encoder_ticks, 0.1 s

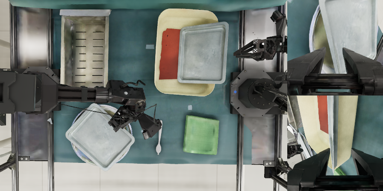R joints -108 -21 65 52 74 -44, 159 -356 126, 3 79 -61, -2 -61 -79, 37. L joints -2 26 3 -35 85 58, -128 91 104, -55 34 -76, -46 64 62, 26. Camera 3 -3 859, -2 1 -100, 2 -100 -1
815,1804,2786,2640,2895,1548,37,2025,2349,2087,1653,3011,2710,26

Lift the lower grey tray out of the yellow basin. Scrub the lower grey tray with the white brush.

815,1804,2786,2640,2895,1548,38,2022,2445,1917,1559,3015,2920,27
